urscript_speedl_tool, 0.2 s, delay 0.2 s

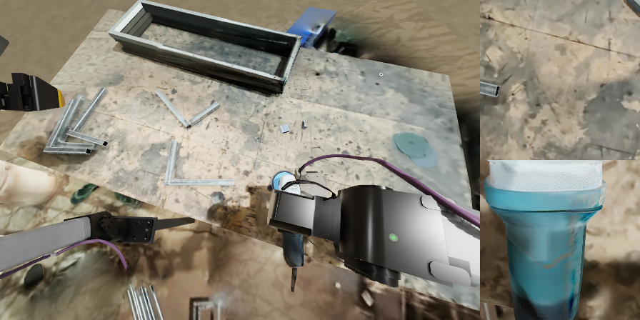R 148 415 -3, 7 100 7, 100 -7 4, 91. L -441 253 228, 3 89 45, 100 0 -5, 93. Camera 549, -3 94 33, 100 3 0

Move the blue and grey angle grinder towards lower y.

speedl(in_tool([0.009, -0.001, -0.002, 0.00, 0.02, 0.02]), a=5) # right
rq_move(1) # right
speedl(in_tool([0.000, 0.000, 0.000, 0.00, 0.00, 0.00]), a=5) # left
rq_move(0) # left
